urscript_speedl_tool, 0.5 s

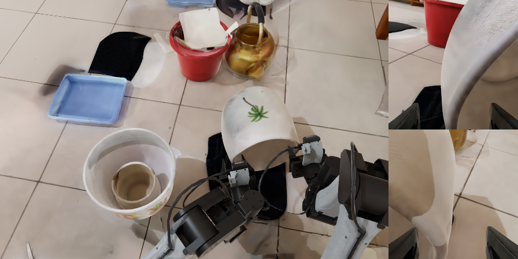R 331 839 447, -9 33 94, 97 -17 16, 58. L 123 871 416, -15 4 99, 97 -16 15, 59. Camera 968, 0 85 52, 100 0 0

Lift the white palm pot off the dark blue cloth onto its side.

speedl(in_tool([0.007, 0.005, 0.027, 0.00, 0.03, 0.01]), a=5) # right
rq_move(104) # right
speedl(in_tool([-0.002, 0.000, 0.026, -0.01, 0.03, 0.01]), a=5) # left
rq_move(104) # left
